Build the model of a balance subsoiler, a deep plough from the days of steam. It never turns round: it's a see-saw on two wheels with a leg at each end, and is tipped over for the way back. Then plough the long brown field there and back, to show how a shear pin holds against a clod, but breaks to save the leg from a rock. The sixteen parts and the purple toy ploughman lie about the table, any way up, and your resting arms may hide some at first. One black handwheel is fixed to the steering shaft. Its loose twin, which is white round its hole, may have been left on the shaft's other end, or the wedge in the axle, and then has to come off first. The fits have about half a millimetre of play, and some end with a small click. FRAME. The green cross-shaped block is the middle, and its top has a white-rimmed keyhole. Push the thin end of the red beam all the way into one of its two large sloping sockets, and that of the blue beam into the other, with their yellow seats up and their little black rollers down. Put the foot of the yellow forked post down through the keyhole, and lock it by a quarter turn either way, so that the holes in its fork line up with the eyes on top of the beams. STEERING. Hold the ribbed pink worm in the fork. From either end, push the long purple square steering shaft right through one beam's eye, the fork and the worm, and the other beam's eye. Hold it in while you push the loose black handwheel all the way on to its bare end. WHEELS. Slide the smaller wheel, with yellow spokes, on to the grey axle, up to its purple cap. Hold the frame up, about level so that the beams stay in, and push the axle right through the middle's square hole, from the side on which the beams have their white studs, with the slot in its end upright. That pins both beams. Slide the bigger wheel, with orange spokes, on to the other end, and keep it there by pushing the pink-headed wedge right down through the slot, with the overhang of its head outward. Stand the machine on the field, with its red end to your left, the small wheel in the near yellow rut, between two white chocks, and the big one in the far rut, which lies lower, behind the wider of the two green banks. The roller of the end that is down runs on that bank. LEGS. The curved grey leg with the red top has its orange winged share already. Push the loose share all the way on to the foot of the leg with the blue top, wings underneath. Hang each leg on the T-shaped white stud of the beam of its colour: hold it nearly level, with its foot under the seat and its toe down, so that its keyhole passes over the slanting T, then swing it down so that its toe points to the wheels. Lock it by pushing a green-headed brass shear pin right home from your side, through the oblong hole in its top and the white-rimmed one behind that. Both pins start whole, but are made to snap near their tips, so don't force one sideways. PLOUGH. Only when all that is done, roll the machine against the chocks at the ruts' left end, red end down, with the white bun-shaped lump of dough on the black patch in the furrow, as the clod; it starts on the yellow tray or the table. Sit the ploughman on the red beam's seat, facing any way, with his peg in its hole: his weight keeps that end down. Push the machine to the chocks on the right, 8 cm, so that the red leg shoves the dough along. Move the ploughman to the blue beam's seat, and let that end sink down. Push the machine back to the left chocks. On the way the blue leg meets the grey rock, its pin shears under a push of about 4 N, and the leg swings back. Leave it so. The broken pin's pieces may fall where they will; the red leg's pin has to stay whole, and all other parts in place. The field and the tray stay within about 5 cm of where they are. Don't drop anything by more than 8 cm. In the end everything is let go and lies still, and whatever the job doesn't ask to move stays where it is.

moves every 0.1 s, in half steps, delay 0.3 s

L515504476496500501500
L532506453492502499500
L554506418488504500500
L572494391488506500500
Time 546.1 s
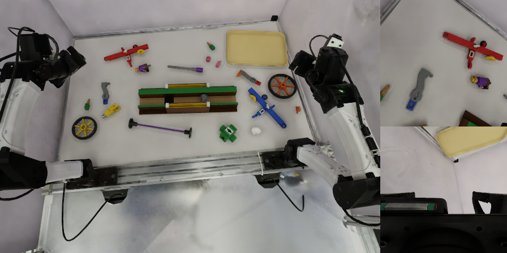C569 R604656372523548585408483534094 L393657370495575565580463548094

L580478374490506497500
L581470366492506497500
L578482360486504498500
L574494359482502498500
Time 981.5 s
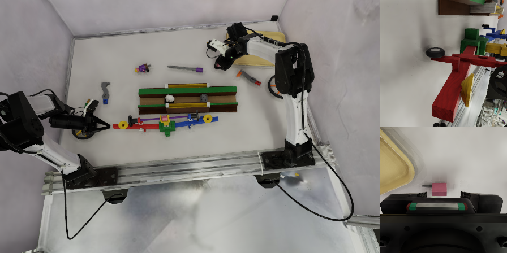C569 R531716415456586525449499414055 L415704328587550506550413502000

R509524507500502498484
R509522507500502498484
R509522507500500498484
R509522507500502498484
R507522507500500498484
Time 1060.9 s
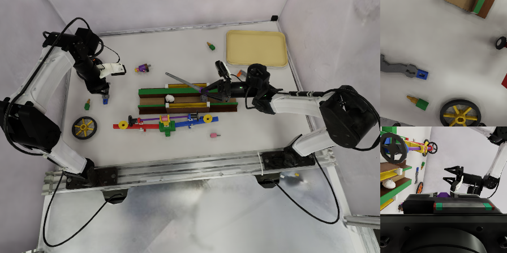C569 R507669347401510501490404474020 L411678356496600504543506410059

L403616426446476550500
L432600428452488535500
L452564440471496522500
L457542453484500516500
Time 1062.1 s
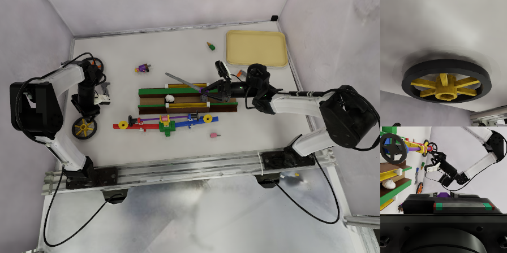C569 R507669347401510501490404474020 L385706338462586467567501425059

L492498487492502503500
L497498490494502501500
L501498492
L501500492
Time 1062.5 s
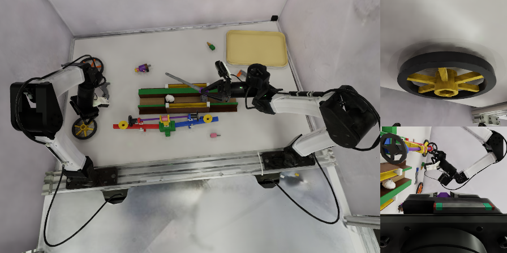C569 R507669347401510501490404474020 L382706336458584465566501425059

L501500494
hold
hold
hold
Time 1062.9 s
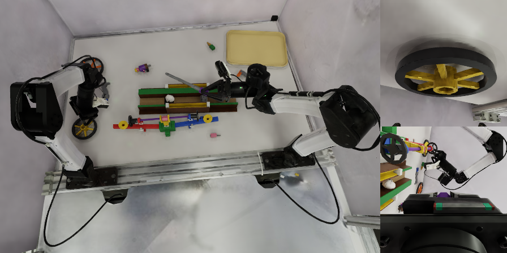C569 R507669347401510501490404474020 L382706335458583464565500424059

hold
hold
L504502503502488498487
L507502507503478496487
L504512501503472496491
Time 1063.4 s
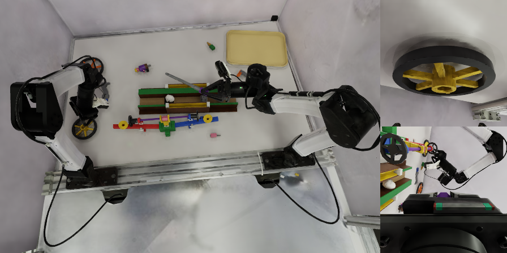C569 R507669347401510501490404474020 L382706335458583463565499424059

L504518503506468497500
L496520503506478499500
L492520503506490501500
L490522503506496501500
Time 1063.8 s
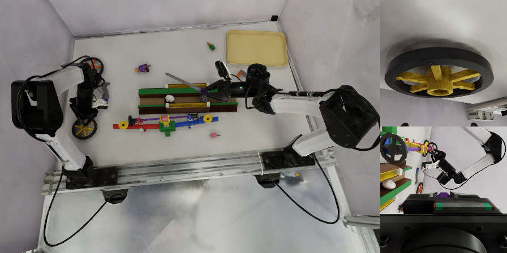C569 R507669347401510501490404474020 L382707333461582458570497429047

L490526501508498501500
L493522507508498501500
L491522509510500501500
L492520513510500501500
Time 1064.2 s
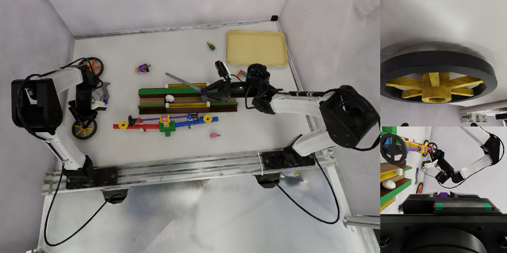C569 R507669347401510501490404474020 L380710331464581455574496433047

L491520509508502501500
L491520511508502503500
L491520509508502503500
L491518511508502503500
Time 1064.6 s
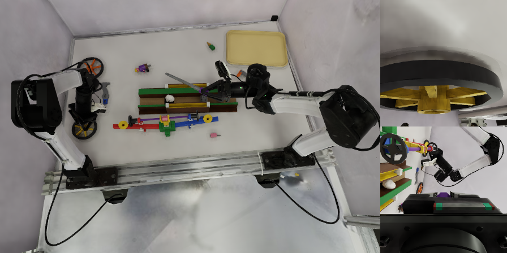C569 R507669347401510501490404474020 L379713330464582454575496434047

L491514511508502503500
L492512515508502503500
L494508515506502501500
L496506515506500501500
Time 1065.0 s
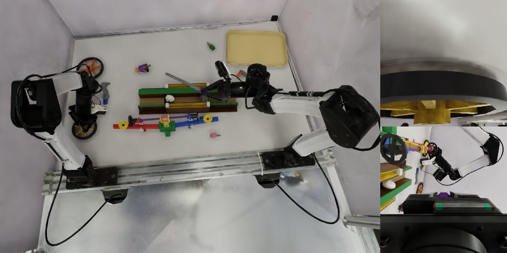C569 R507669347401510501490404474020 L379715329464582455575496434047

L496506515506500501500
L496504515508500501500
L498504514506500501500
L497502510
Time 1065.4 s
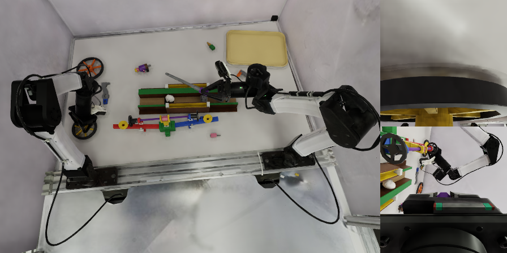C569 R507669347401510501490404474020 L378715329464582455575496434047

L499500508
L499500506
L501498504
L501498504
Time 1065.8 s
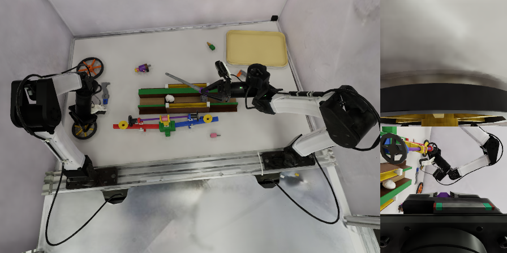C569 R507669347401510501490404474021 L378716330464583457575498434047

L501498504502500502460
L501498504502500502460
L501498504502500500468
L500498502502500500475
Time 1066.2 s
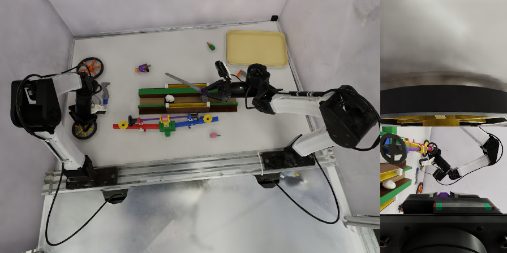C569 R507669347401510501490404474021 L378716330464583457575498433033

L500498502500500500475
L500498502500500500475
hold
hold
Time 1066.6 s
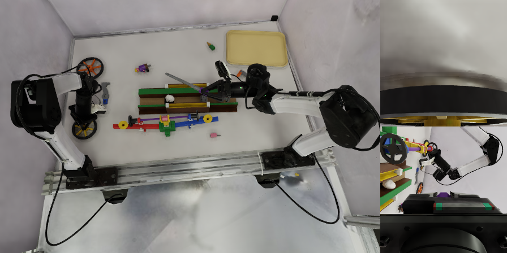C569 R507669347401510501490404474021 L378716330463583457575499433026

hold
hold
hold
hold
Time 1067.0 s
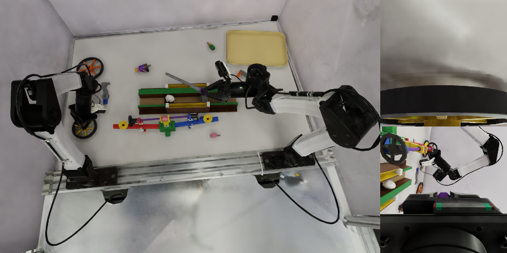C569 R507669347401510501490404474021 L378716331463583458575499433026

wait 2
R504506469488484500490 L503496506502498498490
R506510437474470501490 L506492515506498497490
R506502406460454503490 L503496508502498498490
R505494388452442506490 L501502494498500500490
R502486393457444508490 L500504486
R501482401463448509490 L500504484
R497476436479468509490 L509480491497502496490
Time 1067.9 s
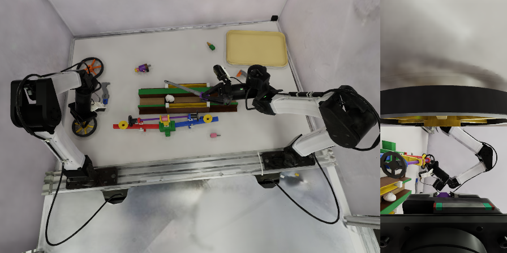C569 R507670340401509489493402484021 L378715333463584460575501433026

R494468469491484509490 L516456496499502496490
R494474487499494506490 L522418499507504493490
R495482493 L525384507515504492490
R495486493 L546348512538512481490
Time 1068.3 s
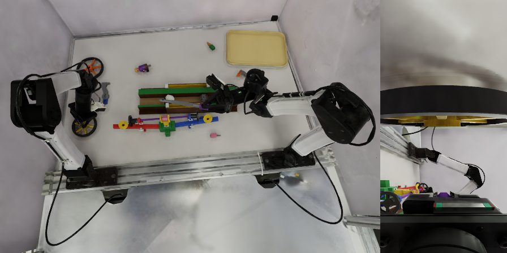C569 R507667329405501468499400500020 L378715332463583459575500433026

R495486493 L566332511553518471490
R495486491 L608346510552530449490
R495486493 L641368515545542431490
R495486495 L673410523527552414490
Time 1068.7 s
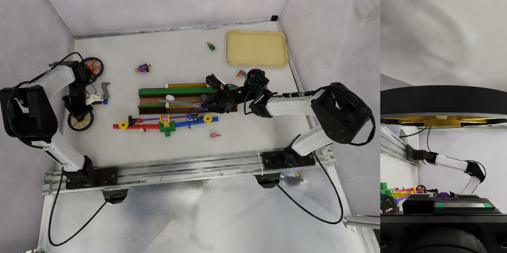C569 R507666329405500468499400501020 L380700336465589470573506432026

R498488498 L691438525511560404490
R500492500 L701440522507564398490
R502496500 L706428519508566396490
R502496498 L708412513514568393490
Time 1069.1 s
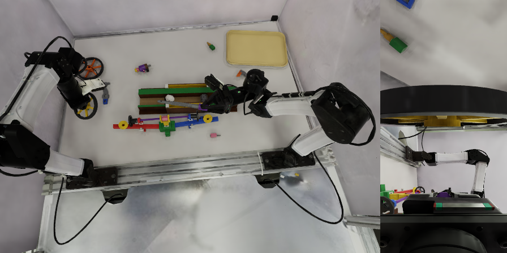C569 R506665328406500466500400501020 L397679340487599497561506421026

L705396509520570392490
L702394489523572386490
L700394471526574379490
L667460470526564394490
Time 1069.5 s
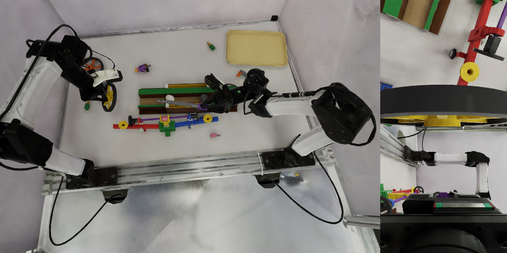C569 R506665328406499466501400500020 L423670343529596499534489407026

L637518480528554405490
R500504500 L605530486525536430490
L594502497527522446490
L576464508531514458490
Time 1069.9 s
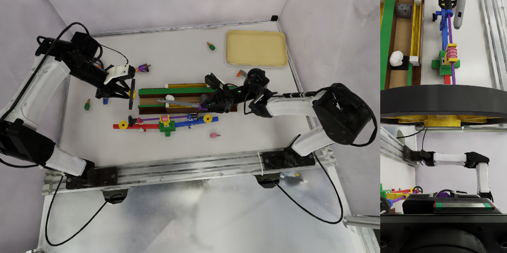C569 R506664328406499466501400500020 L447663340566574489498486401026

L555454507524508465490
L533458504514504472490
L524464499509504477490
L522468495507504479490
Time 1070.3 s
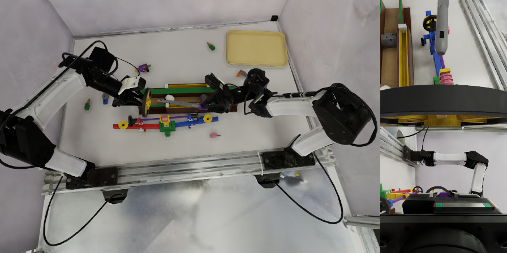C569 R506664328406499466501400500020 L457670338576564485486494401026

L519468493505504479490
L519470491504504481490
L515476492502504486490
L511486494501504490490
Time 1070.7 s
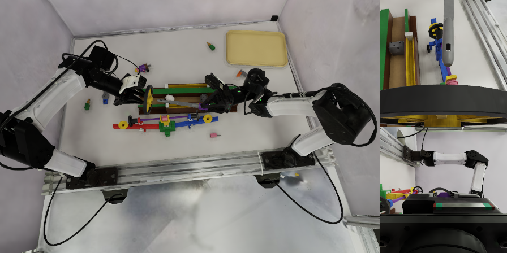C569 R506664328406499466501400500021 L459669339578561488486498401026

L506496497
hold
hold
L498504500
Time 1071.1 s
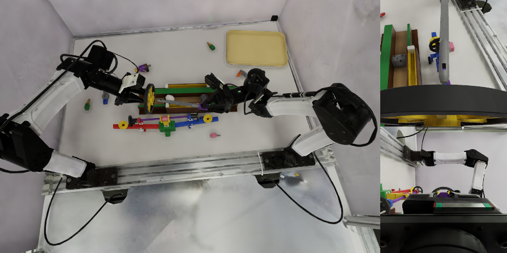C569 R506664328406499466501400500021 L461665339582556488484501401026

L498504500
L498504500
L498504500
L498504500
L498504500
L498504500
L498504500
L498504500
L498504500
L498504500
L498504502
L498504502
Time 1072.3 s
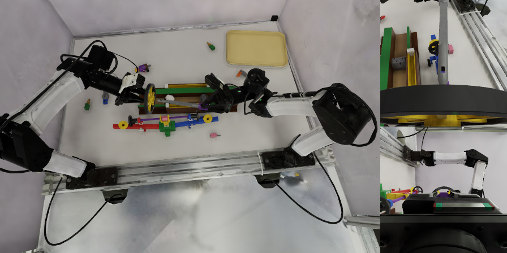C569 R506664328406499466501400500021 L461665338583555487484501401026

L504506503
L511506505
L511506505
L513508506504500501490
L511510509504498503490
L513508510504496503490
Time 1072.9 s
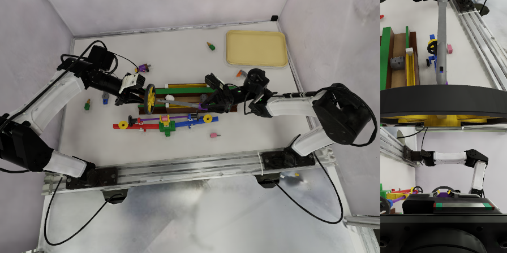C569 R506664328406499466501400500021 L462665338582555486484500401026

L515508508
L515506508
L515506508
L515504508
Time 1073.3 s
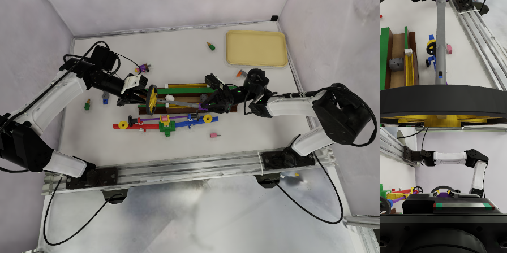C569 R506664328406499466501400500021 L463666338582556486483501401026

L515506506
L517506508
L519508508
L521508509500496500490
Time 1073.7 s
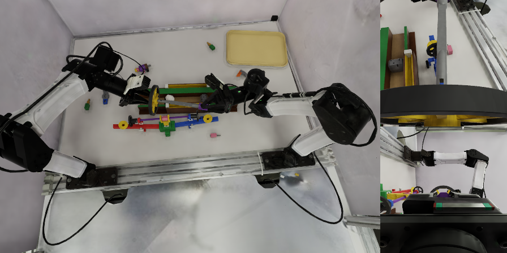C569 R506664328406499466501400500021 L465666337581556486483501401026

L517508508
L517508510
L517510510
L521510507
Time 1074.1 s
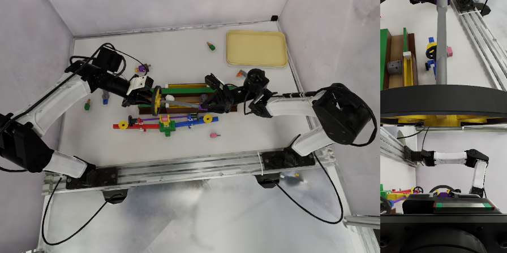C569 R506664328406499466501400500021 L467666337581556486483500401026

L519510508
L521508507
L521508509
L523508509
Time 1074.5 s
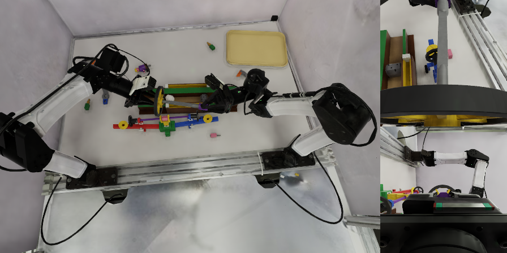C569 R506665328406499466501400500021 L469667337582556486483500401026

L517508510
L516504512
L516500514504496501490
L518496516506496499490
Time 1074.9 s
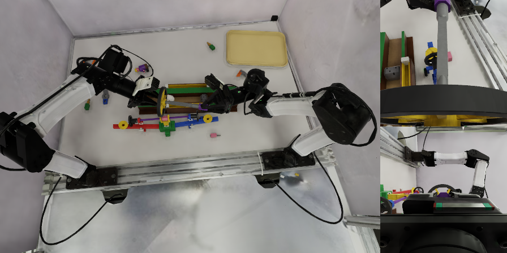C569 R506665328406499466500400500021 L472667336582556486483499401026

L522492517508496499490
L520490517508496499490
L520488517508496499490
L521486519510496499490
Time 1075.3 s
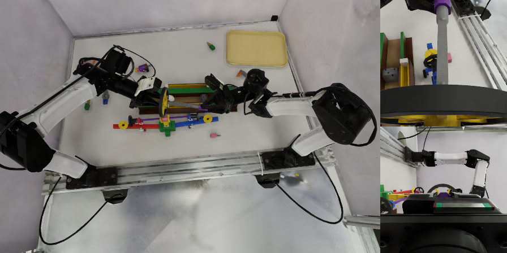C569 R506665328406500466500400501021 L474667336581556485483499401026

L523486519510496497490
L525486519510496497490
L525486519510496497490
L525486519508496497490
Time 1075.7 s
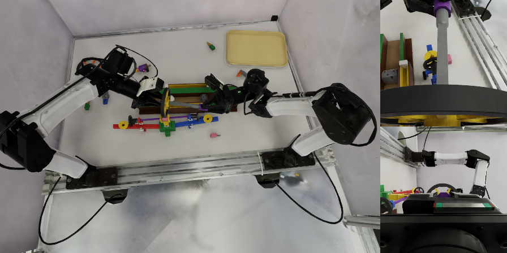C569 R506665328406500466500400501021 L475667336581556485483499401026

L529488518510496497490
L533488518510496497490
L531490518510496499490
L526490515508496497490
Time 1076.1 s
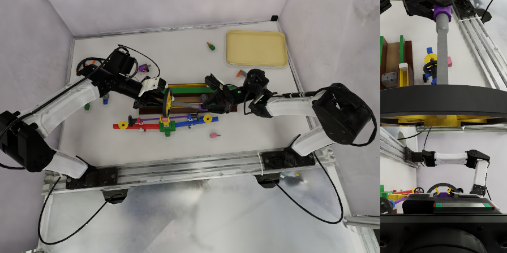C569 R506665328406500466500400501021 L477667335582556486483499401026

L524490511506496497490
L523490507504496497490
L523492503503498496490
L519492504
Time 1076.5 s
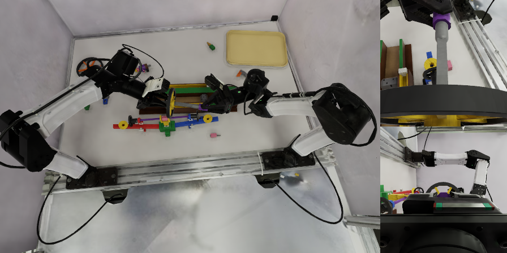C569 R506665328406499466500400500021 L480666335582556485483500402026

L515494504
L511494507
L509496507
L509496507
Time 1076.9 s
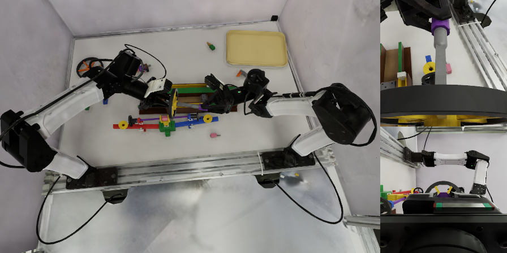C569 R506665327406499465501400500021 L482666334582555485482500402026

L509496507
L507496507
L503498508
L501500506
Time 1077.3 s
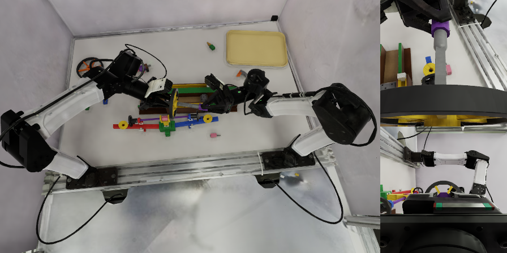C569 R506664328406499466501400500021 L482666334582555485483500402026

hold
hold
L506500499
L512500498
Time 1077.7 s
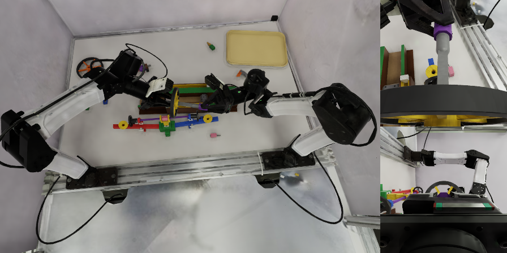C569 R506664328406499466501400500021 L483665335583554487483501401026

L516500498
L520500497
L520500497
L520500499
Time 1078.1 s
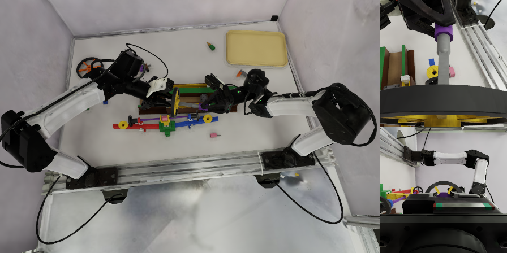C569 R506664328406499466501400500021 L484665335583554487484502401026

L522498499
L522496501
L522496501
L522494501
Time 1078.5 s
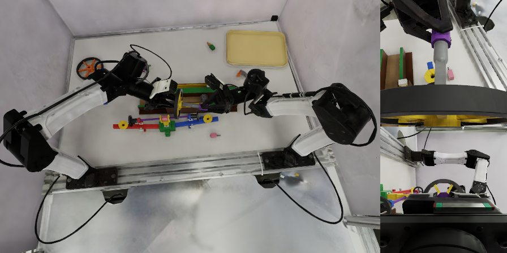C569 R506665328406499466501400500021 L486666334583555487483501401026

L525492503
L525490503
R500496502 L521490503
R500496502 L521488503
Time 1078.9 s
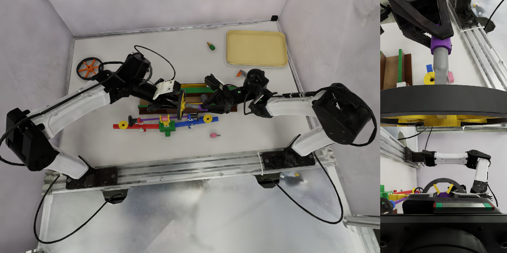C569 R506665328406500466500400501021 L489666333583555487483501401026

R498496502 L520488501
R498496502 L522488501
R498496502 L522488501
R498496502 L521490503
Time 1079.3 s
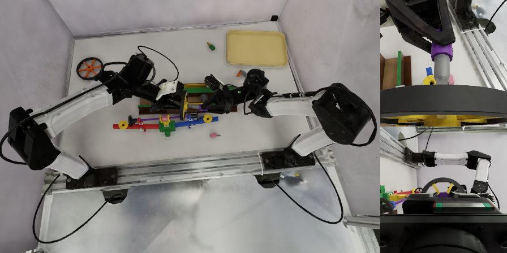C569 R506665327406500465500400501021 L491667333583555487484501401026

R498496502 L519490504
L519490504
L519490504
L518490502
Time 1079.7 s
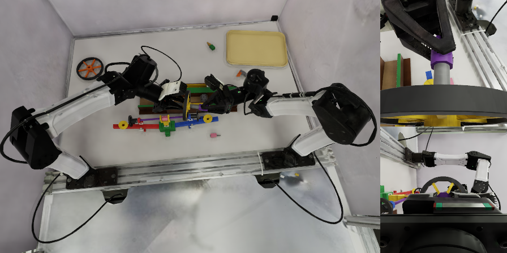C569 R506665327406500465500400501021 L494666332583555487484501401026

L520492501
L524492501
L520492501
L522492501
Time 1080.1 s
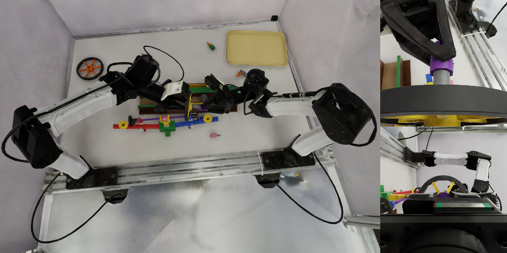C569 R506665328406499466500400500021 L495666332583555487484501401026

L522494499
L518494500
L520494497498502500490
L520492495
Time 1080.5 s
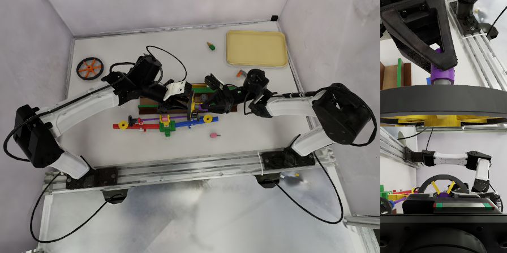C569 R506665328406499466501400500021 L497666332583554487484502401026

L518492496498504498490
L515488492
L515484490499506496490
L517482488499508494490
